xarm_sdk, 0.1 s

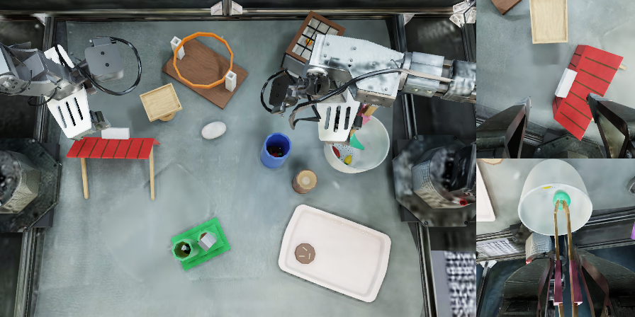R 86 -232 208, -10 -46 -88, 98 -21 0, 18. L 119 238 181, 10 -24 -97, -92 -38 0, 64. Camera -122 -7 845, 21 -2 -98, -1 -100 2
right.set_servo_cartesian([85.8, -232.4, 207.8, -179.8, 28.1, 78.2])
right.set_gripper_position(235)
left.set_servo_cartesian([118.7, 238.1, 181.3, 179.9, -15.0, -67.5])
left.set_gripper_position(838)

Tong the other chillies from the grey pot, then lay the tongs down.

right.set_servo_cartesian([81.9, -234.9, 251.1, -179.5, 26.5, 78.4])
right.set_gripper_position(0)
left.set_servo_cartesian([118.7, 238.2, 181.3, 179.9, -14.9, -67.5])
left.set_gripper_position(850)
